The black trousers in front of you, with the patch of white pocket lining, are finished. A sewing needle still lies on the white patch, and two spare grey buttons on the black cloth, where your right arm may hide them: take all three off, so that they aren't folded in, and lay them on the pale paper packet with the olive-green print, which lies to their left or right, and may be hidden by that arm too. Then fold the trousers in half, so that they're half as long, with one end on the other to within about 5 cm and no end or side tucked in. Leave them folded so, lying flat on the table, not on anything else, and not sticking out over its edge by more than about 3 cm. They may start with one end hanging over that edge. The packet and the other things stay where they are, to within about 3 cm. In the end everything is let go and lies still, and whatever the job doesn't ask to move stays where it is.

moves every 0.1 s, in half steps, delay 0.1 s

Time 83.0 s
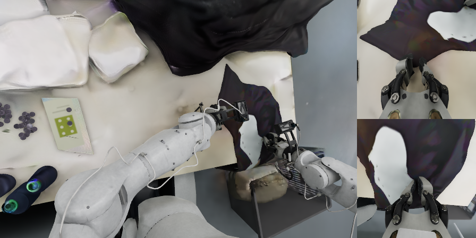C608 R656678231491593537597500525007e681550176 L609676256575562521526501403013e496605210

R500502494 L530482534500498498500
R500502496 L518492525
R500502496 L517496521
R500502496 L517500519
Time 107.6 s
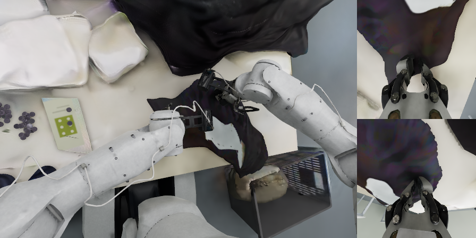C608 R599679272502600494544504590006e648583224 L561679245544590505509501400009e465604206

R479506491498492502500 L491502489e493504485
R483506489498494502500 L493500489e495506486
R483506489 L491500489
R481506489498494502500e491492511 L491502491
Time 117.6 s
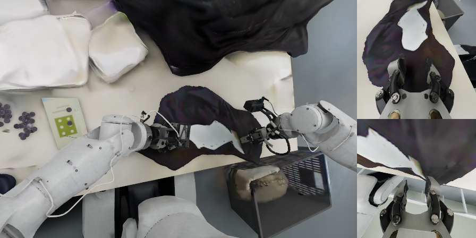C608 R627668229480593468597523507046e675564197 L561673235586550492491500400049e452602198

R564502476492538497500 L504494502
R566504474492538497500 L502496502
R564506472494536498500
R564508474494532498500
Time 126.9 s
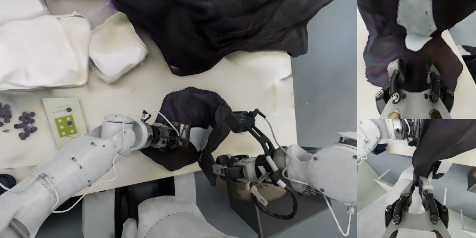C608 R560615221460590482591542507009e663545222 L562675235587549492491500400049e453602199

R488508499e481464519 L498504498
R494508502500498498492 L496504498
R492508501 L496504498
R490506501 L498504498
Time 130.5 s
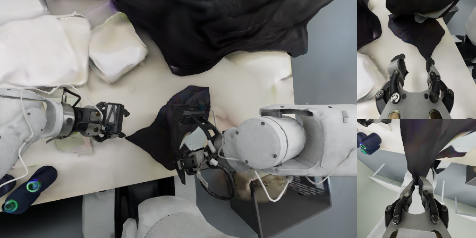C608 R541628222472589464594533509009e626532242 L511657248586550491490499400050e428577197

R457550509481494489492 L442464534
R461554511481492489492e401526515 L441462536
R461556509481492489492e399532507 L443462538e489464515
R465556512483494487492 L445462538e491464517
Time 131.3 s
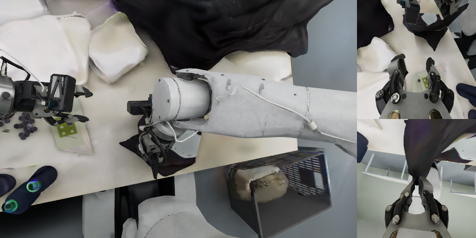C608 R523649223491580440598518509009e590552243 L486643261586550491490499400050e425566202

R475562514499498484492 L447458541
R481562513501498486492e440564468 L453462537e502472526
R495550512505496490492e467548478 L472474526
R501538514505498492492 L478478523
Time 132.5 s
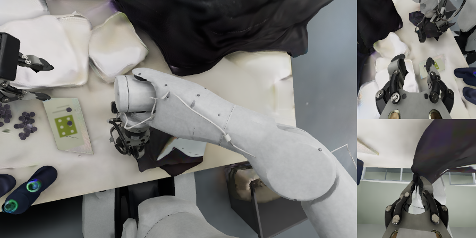C608 R518663224501578437599506509009e574570233 L471633270586551492491500400050e427558210

R499506514 L495488510
R499506514504496498493 L497488508e505484514
R501504514504496498493 L502490506e503484512
R499502514 L502494504
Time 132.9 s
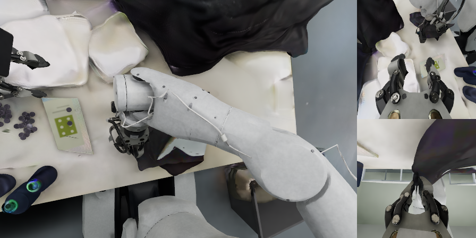C608 R517665224502578437599505509009e573572232 L470632271586551492491500400050e427557211

R499498514506498502493 L504494502
R499498514506498502493 L506494502
R501498514504496502493 L506494502
R501500510 L506494502
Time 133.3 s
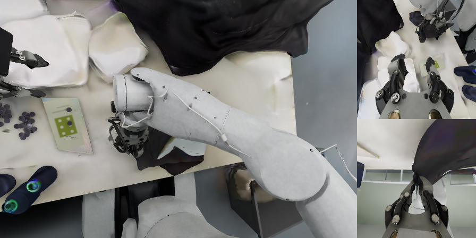C608 R517664224502578437599506510009e573573232 L470632272586551492491500400050e427556212

R501500508 L504496502
R502500506 L504496502
hold
hold
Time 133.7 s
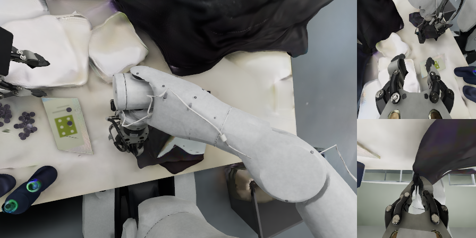C608 R517664225502579438599506510009e573572232 L471631272586550492491500400050e427556212

hold
hold
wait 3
R500500498512502501493
R500500500524502502493
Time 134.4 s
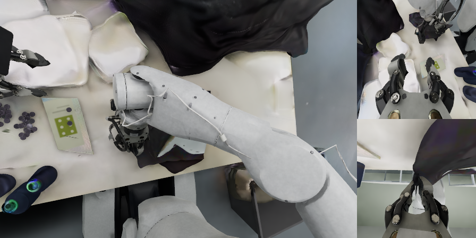C608 R517665225502581441599505510009e574571233 L471631272586550492491500400050e427556212

R502494500516500503533
R500494500504498502532
R500496496498500500525
R498498494498500500507
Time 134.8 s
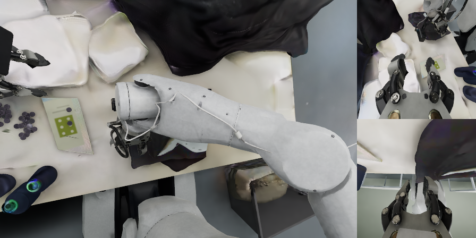C608 R518665226501585448599505511039e578568236 L471631272586550492491500400050e427556212

R498498494
R498498494
R498498494
R498496496
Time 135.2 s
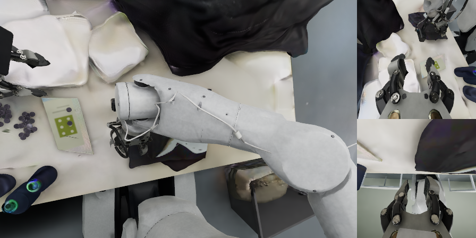C608 R518665226501585448599505511040e579568237 L471631272586550492491500400050e427556212

R498496498
R512456505502500500500
R526416508504502502500
R548406525514502507500
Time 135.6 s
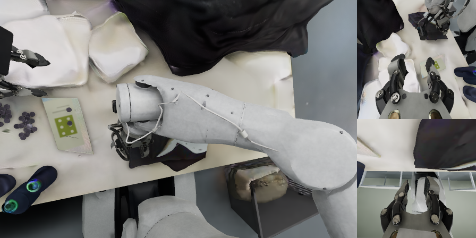C608 R520657226501585448599505510040e585563240 L471631272586550492491500400050e427556212

R568416529521500509500
R570436527522500507500
R563450520518502507500
R559460518516502507500e574440505
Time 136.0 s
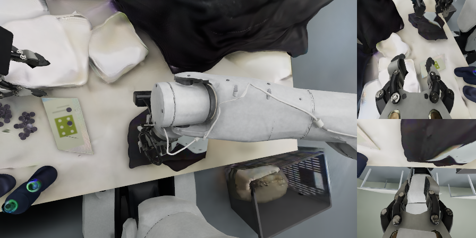C608 R533644231496592461599509510040e604550246 L471631272586550492491500400050e427556212

R563466522516500507500e568436499
R570472527518500505500
R571474525516502505500
R569476523516502505500e567446482
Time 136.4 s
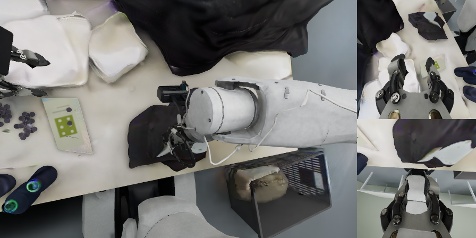C608 R545638235491595471599513510040e619540245 L471631272586550492491500400050e427556212

R569478523516502505500e562440478
R571480525516502503500
R571482525516502505500
R571484525516502507500
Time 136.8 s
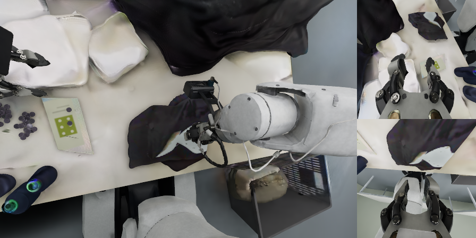C608 R558634240487597482598515511040e632531240 L471631272586550492491500400050e427556212

R571484523516502505500e557450460
R571486523516502505500e551450455
R574486525518502503500
R569488523516504505500
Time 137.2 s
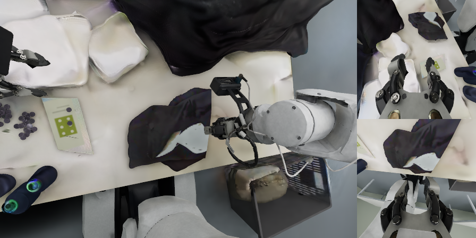C608 R572632245483598493598518512040e644524232 L471631272586550492491500400050e427556212

R541492513510502505500
R533496510506502502500
R533496510508500503500
R533496510508502503500
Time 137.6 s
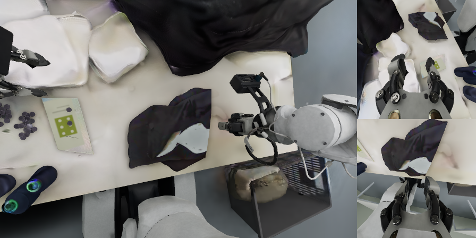C608 R580630247480598500597519513040e652522226 L471631272586550492491500400050e427556212

R528496508
R522498507504500502500e513490483
R518498505
R516498505504502500500
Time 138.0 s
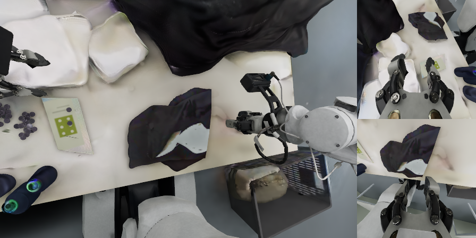C608 R585630249479598503597520513040e656521222 L471631272586550492491500400050e427556212

R514498505
R514498505504500502500
R516498505
R510500501
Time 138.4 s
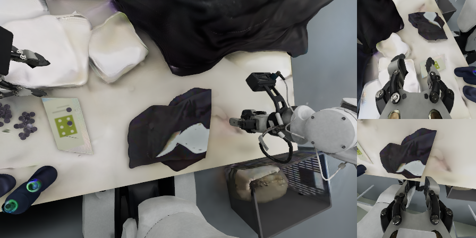C608 R587629250478597505597521514040e658521220 L471631272586550492491500400050e427556212

R504500500
hold
hold
hold
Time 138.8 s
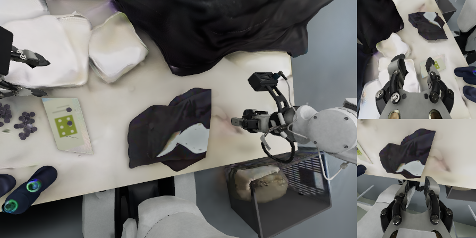C608 R588629250478597505597521513040e658520219 L471631272586550492491500400050e427556212

hold
hold
hold
hold
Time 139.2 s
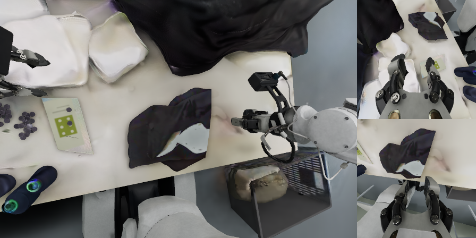C608 R588629250478597505597521513040e658520219 L471631272586550492491500400050e427556212

hold
hold
hold
hold
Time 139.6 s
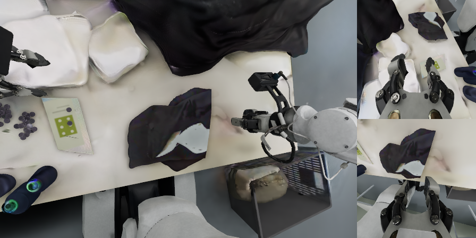C608 R588629250478597505597521513040e658520219 L471631272586550492491500400050e427556212

hold
hold
hold
hold
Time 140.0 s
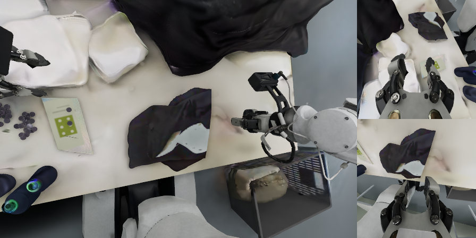C608 R588629250478597505597521513040e658520219 L471631272586550492491500400050e427556212

done
